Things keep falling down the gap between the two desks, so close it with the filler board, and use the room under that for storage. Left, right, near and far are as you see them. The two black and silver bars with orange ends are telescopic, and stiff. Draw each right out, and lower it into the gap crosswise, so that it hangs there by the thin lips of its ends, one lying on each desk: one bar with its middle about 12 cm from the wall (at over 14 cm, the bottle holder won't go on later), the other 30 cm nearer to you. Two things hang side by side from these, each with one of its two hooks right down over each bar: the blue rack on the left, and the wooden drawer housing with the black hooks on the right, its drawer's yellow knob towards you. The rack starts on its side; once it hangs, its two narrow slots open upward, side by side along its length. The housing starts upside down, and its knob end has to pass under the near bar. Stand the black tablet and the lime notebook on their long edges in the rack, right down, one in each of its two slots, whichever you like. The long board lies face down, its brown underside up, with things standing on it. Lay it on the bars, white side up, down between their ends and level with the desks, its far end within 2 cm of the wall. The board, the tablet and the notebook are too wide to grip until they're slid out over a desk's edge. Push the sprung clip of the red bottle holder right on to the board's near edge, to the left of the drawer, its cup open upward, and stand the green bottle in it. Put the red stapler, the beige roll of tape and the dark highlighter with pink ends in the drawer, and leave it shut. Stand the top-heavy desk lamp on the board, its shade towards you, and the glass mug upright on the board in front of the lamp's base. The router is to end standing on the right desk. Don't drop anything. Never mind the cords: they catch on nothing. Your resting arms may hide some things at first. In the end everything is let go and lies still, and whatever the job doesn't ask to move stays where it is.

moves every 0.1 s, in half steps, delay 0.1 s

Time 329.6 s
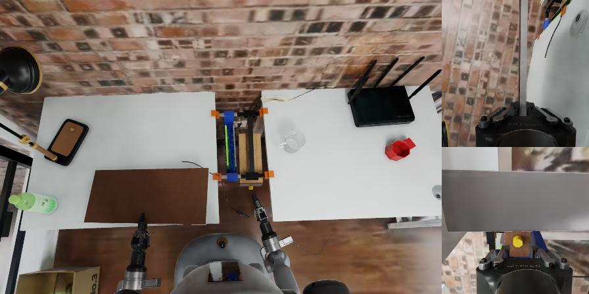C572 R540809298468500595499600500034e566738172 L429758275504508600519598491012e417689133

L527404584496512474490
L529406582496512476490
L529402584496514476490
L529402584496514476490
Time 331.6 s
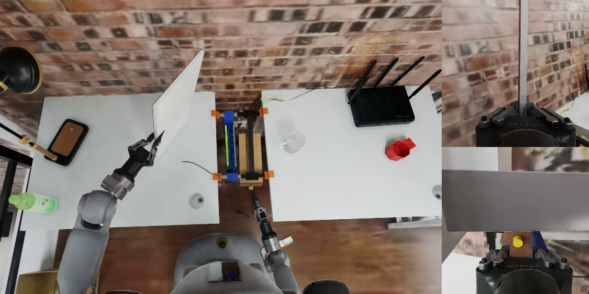C572 R540809298468500595499600500034e566738172 L454707336553510584583516446012e390720187

L518532499485506465490
L518534497485506465490
L518534497485506465490
L518534497485506465490
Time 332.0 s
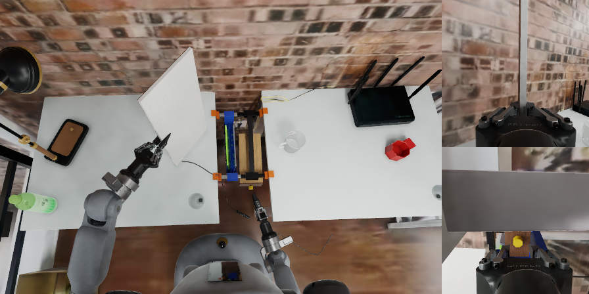C572 R540809298468500595499600500034e566738172 L459715335559505581580485442012e397726186

L518534497485506465490
L518534495485506465490
L518534495485506465490
L518536495485506465490
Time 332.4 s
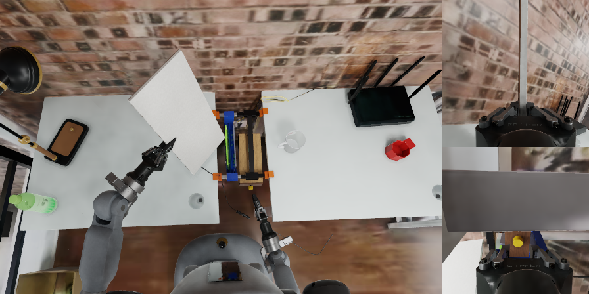C572 R540809298468500595499600500034e566738172 L462721334562500578572462442012e403730185

L520536496485506465490
L520536496485506465490
L520534494485506465490
L518534495485504465490
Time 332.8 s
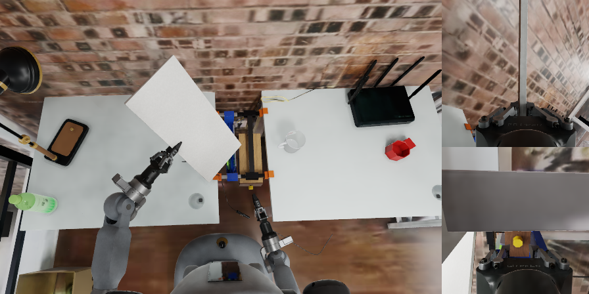C572 R540809298468500595499600500034e566738172 L466728332564493576557439445012e410734185

L518534495485506465490
L520534494485506463490
L518534497485506463490
L520536494485506465490e522512504
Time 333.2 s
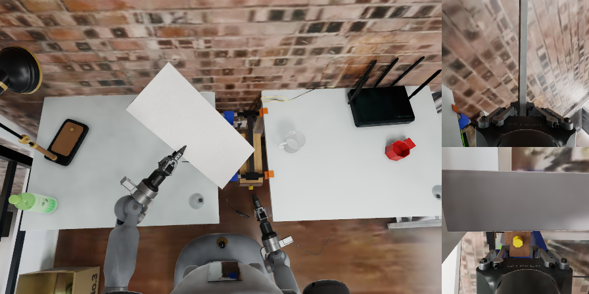C572 R540809298468500595499600500034e566738172 L470736331564485575538421452012e416738184

L516532497485504469490
L516526497488504473490
L514516497492504477490
L508508499497502486490
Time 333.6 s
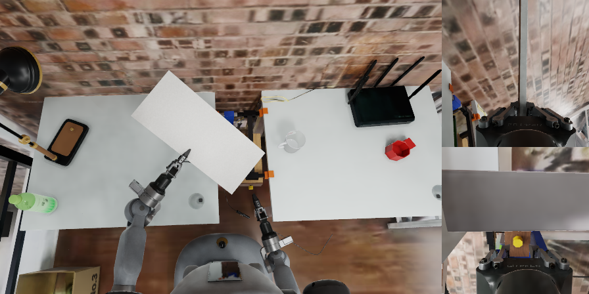C572 R540809298468500595499600500034e566738172 L474742330563479575519410460012e421739185

L506506500497502488490e495500506
L506504498497502486490e493500507
L508508497497502486490
L508508497497502486490
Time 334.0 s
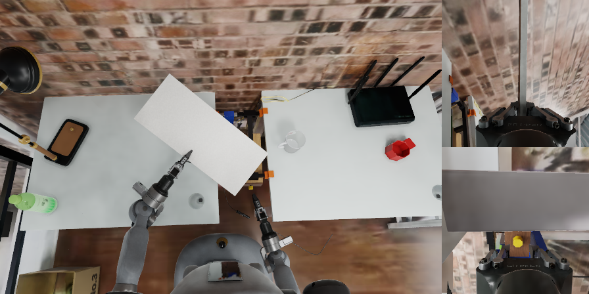C572 R540809298468500595499600500034e566738172 L475745329562476575509407463012e422740185

L508506499495504486490
L506504500497502488490
L504498500500500494490
L502494500
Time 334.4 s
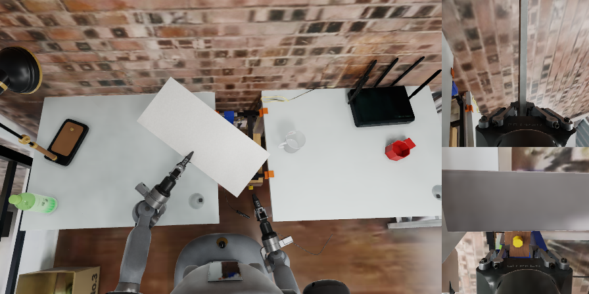C572 R540809298468500595499600500034e566738172 L476747329561475575503406466012e423740186

L500492500
L500492500
L500492500
L500494500
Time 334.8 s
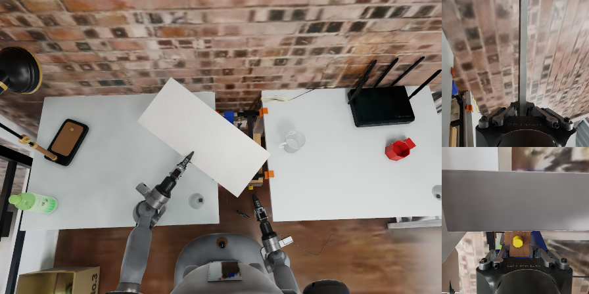C572 R540809298468500595499600500034e566738171 L476747329561475575503406466012e423741186

L500496500
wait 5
R492472475503496486500
R484442449506494469500
R479422434507492465500
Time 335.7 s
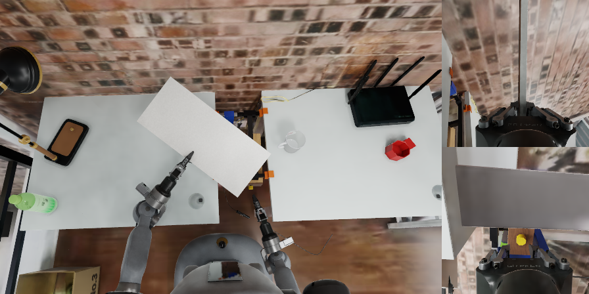C572 R540806295467501594507600501034e567735167 L476746329561474575502406466012e423741186

R477410436507490467500
R481400445508490471500
R484392451508488477500
R492386477505486494500
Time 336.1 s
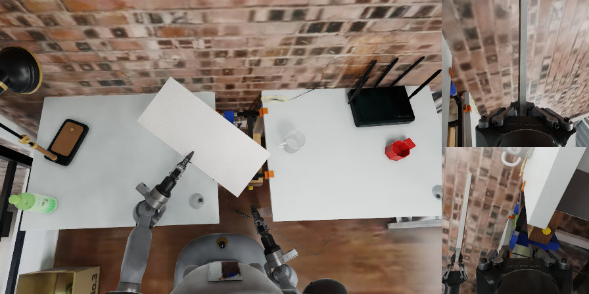C572 R536788283461505592530595507034e572721151 L476746329561474575502406466012e423741186

R502386500504486506500
R513402531504488520500
R516422547498488530500e544508522
R519440559499486532500e541528539
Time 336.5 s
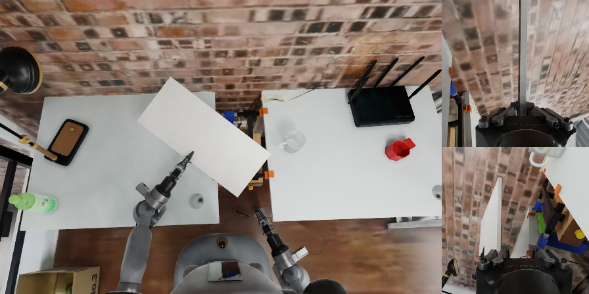C572 R536769284452500588520597510034e581714147 L476746329561474575502406466012e423741186

R519446561501486532500
R517454563504480526500
R515460563506472520500
R515470559511470509500
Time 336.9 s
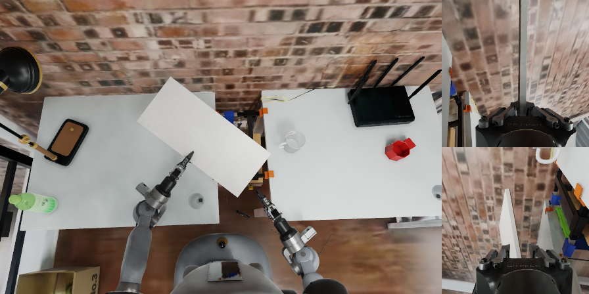C572 R538758296442489580496599511034e589721157 L476746329561474575502406466012e423741186

R510482545512472501500
R506494530508480499500
R502498524510480495500e558506570
R498502520511476491500e563502579
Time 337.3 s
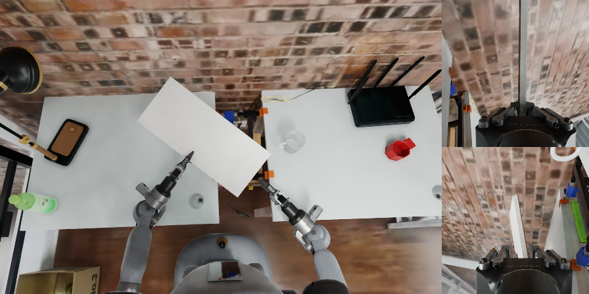C572 R540754305428482567491598518034e600726173 L476746329561474575502406466012e423741186

R501502518509480491500
R499504514509482491504
R495506512511480489500
R499502516511482491500
